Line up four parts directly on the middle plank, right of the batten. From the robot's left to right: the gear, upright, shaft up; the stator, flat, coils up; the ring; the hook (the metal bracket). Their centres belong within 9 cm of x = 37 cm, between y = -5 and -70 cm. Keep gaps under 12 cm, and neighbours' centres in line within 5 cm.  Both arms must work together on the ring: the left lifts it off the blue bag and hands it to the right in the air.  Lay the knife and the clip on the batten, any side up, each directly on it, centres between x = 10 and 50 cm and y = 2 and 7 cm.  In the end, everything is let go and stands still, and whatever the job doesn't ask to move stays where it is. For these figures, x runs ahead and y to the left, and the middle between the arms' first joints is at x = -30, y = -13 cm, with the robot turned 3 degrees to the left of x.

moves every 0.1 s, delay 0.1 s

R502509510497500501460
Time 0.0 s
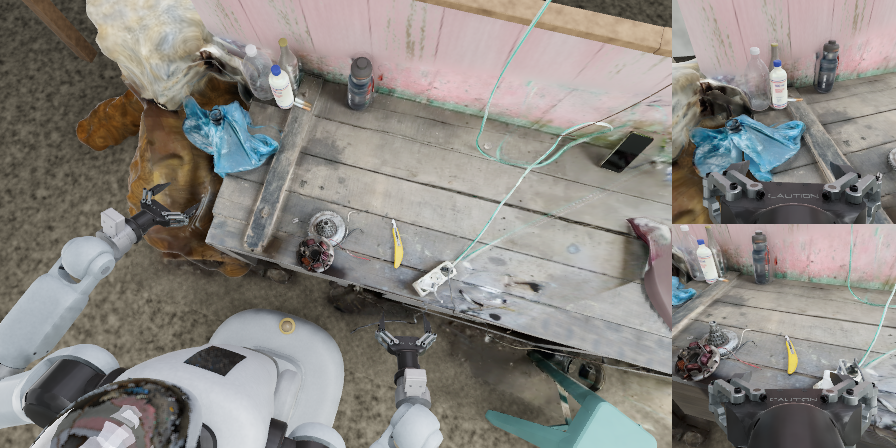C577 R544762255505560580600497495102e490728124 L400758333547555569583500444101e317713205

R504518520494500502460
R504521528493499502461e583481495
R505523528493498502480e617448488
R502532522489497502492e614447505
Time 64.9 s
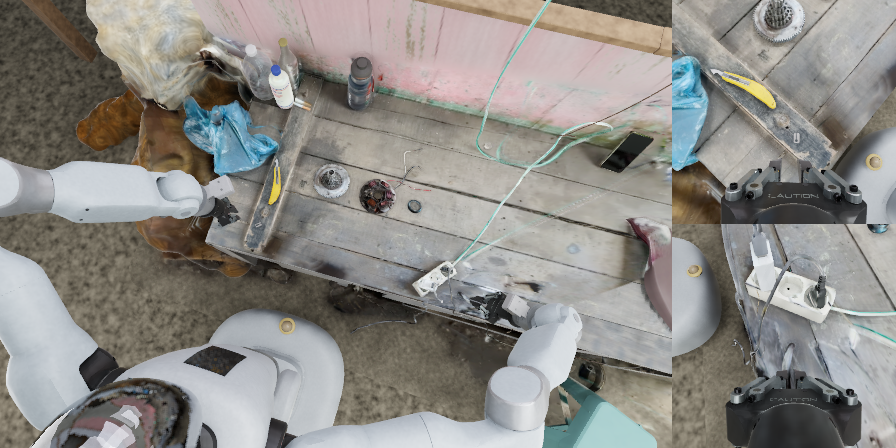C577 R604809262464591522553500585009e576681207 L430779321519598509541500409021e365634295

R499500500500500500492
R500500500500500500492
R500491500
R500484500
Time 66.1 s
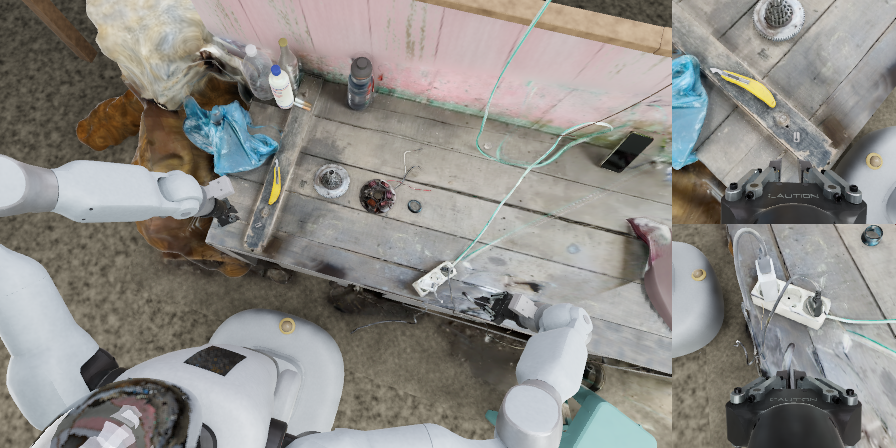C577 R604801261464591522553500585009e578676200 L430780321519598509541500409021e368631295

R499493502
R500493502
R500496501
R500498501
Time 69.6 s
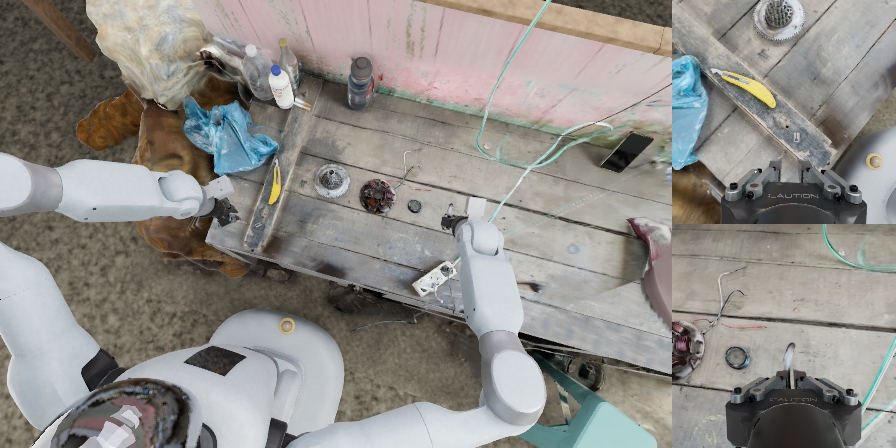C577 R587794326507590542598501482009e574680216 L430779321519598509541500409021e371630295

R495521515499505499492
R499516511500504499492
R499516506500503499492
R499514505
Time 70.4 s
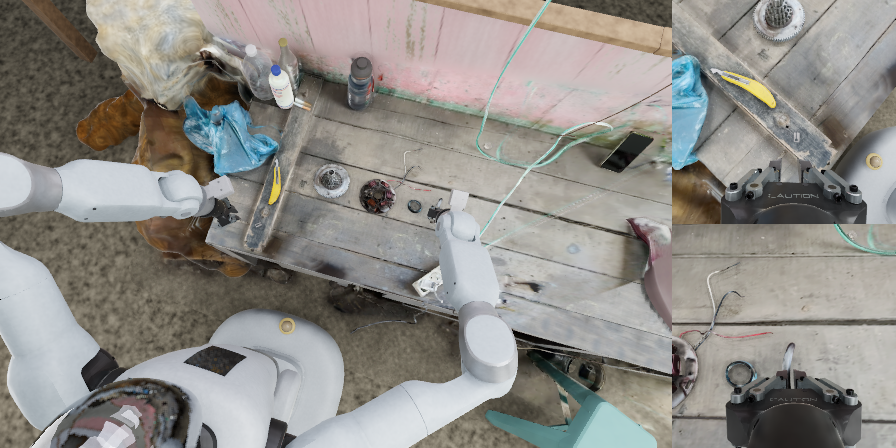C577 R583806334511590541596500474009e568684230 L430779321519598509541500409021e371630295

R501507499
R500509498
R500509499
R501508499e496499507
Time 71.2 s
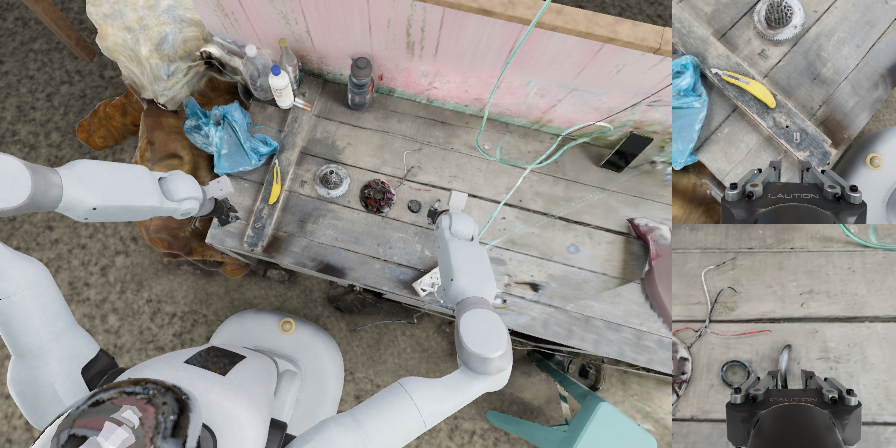C577 R583809334511591541596501473032e567685232 L430779321519598509541500409021e371630295

R502501499
hold
hold
hold
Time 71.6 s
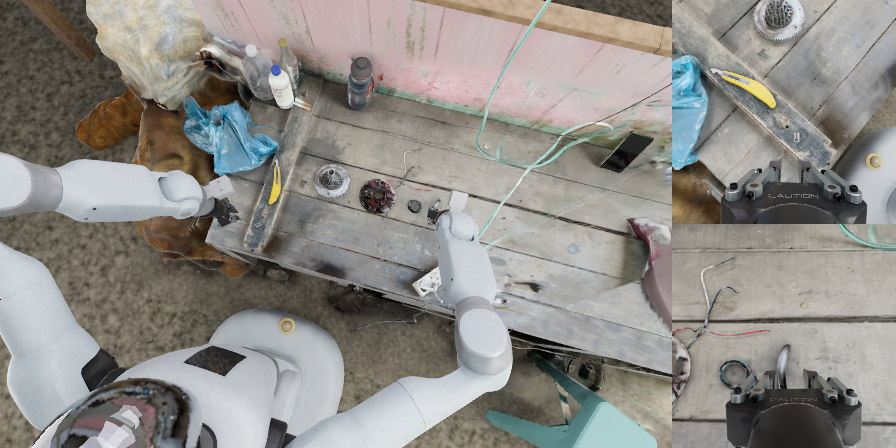C577 R584809334511591541596500473035e567684231 L430779321519598509541500409021e371630295

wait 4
R497488495500500500513
R495475489500500500513
R492463484502500500509
R489460481503499500500
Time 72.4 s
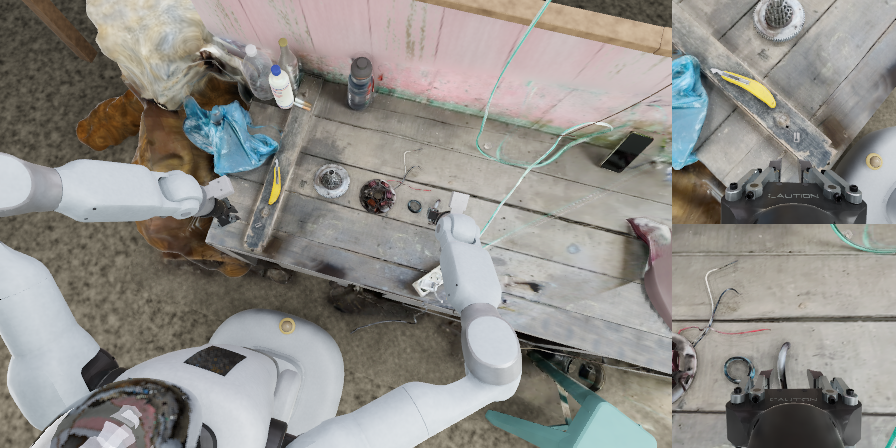C577 R583803330512590541596500473046e570680227 L430779321519598509541500409021e371630295

R485459478504499500500
R485457477506499499500
R485460478506499499500
R486463480505499499500
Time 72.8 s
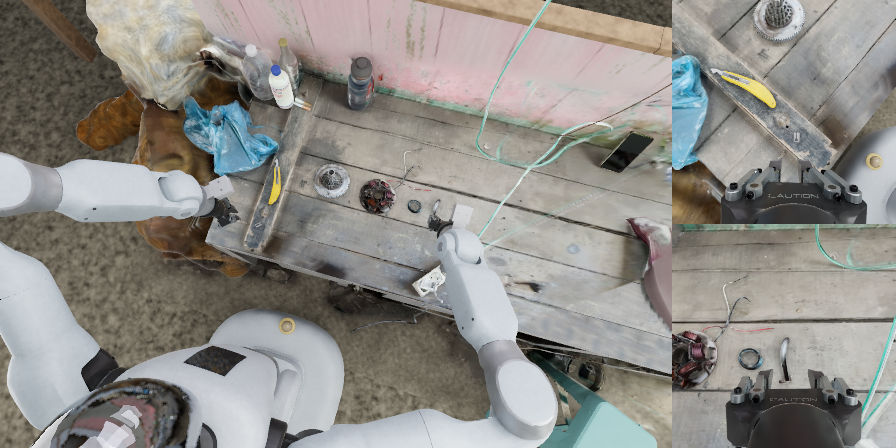C577 R580786321514587547596499472048e576672210 L430779321519598509541500409021e371630295

R490478490
R494492498
R499499501
hold
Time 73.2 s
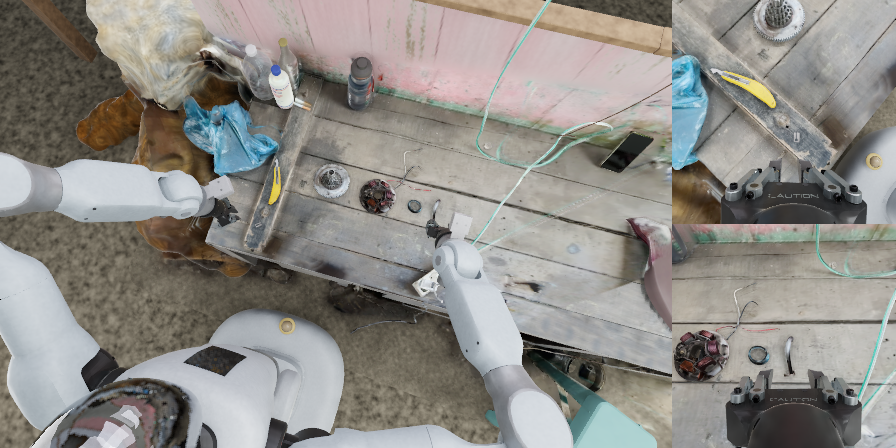C577 R577779317514586549596500473048e577670201 L430779321519598509541500409021e371630295

hold
hold
hold
hold
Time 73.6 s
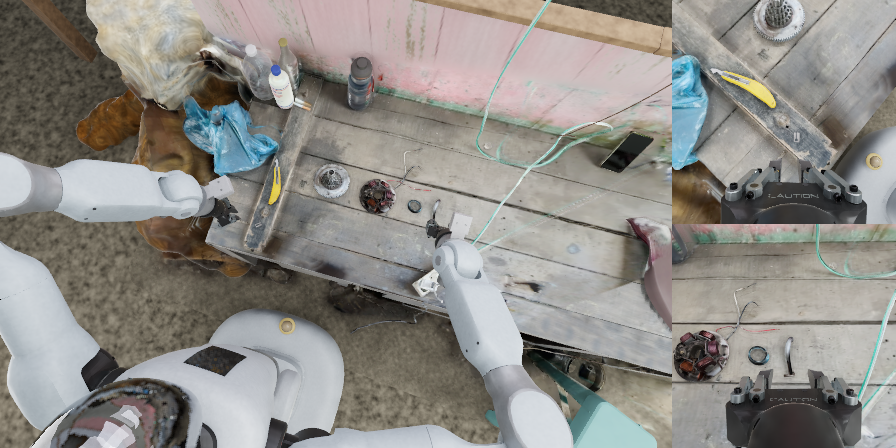C577 R577779317514586550596500473048e577670201 L430779321519598509541500409021e371630295

hold
hold
hold
hold
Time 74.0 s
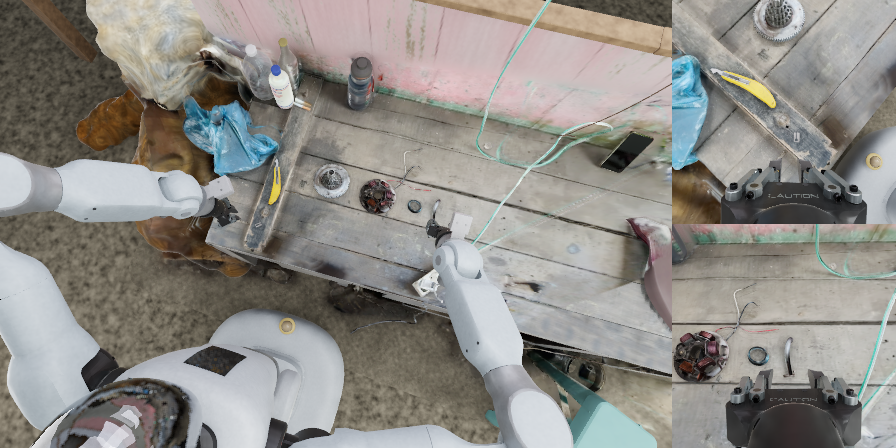C577 R577779317514586550596500473048e577670201 L430779321519598509541500409021e371630295

hold
hold
hold
hold
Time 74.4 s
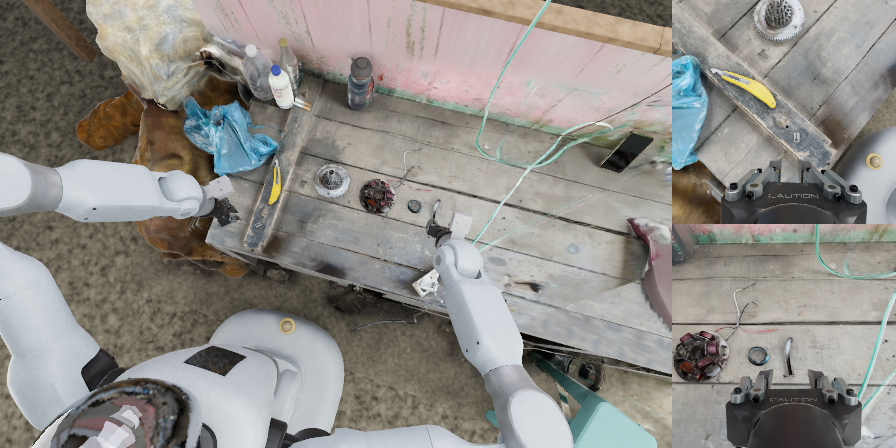C577 R577779317514586550596500473048e577670201 L430779321519598509541500409021e371630295

done
